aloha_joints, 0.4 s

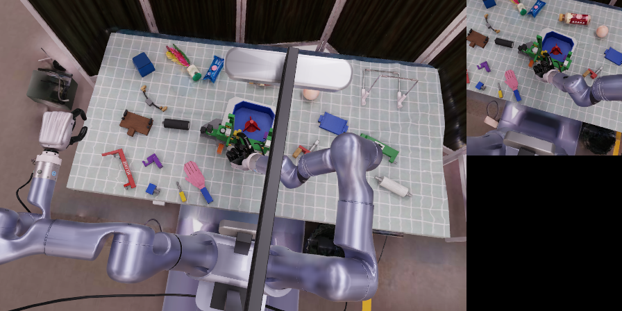R joints 96 -82 9 -101 -147 -24 -69, 396 51 141, 98 17 -8, -9 10 -99, 26, tips -27 95 110, -47 116 136, -41 79 80, -55 82 68, -71 77 58. L joints 0 -47 -5 -88 88 86 -14, 320 500 281, 50 -42 -76, 85 6 52, 19, tips 8 102 117, 30 115 147, 33 77 94, 46 80 80, 63 78 73. Camera 20 15 1177, 28 4 -96, 14 -99 0
[0.006, -0.828, -0.091, -1.543, 1.531, 1.499, -0.251, 0.18, 0.008, 0.102, 0.117, 0.030, 0.115, 0.147, 0.033, 0.077, 0.094, 0.046, 0.080, 0.080, 0.063, 0.078, 0.073, 1.669, -1.428, 0.165, -1.758, -2.560, -0.418, -1.206, 0.25, -0.027, 0.095, 0.110, -0.047, 0.116, 0.136, -0.041, 0.079, 0.080, -0.055, 0.082, 0.068, -0.071, 0.077, 0.058]

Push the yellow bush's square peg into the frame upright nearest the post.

[0.006, -0.828, -0.091, -1.543, 1.531, 1.499, -0.251, 0.24, 0.008, 0.102, 0.116, 0.030, 0.114, 0.146, 0.033, 0.077, 0.094, 0.046, 0.080, 0.080, 0.063, 0.078, 0.073, 1.705, -1.451, 0.157, -1.733, -2.531, -0.421, -1.204, 0.04, -0.028, 0.094, 0.111, -0.047, 0.116, 0.136, -0.041, 0.079, 0.080, -0.055, 0.082, 0.068, -0.071, 0.077, 0.058]
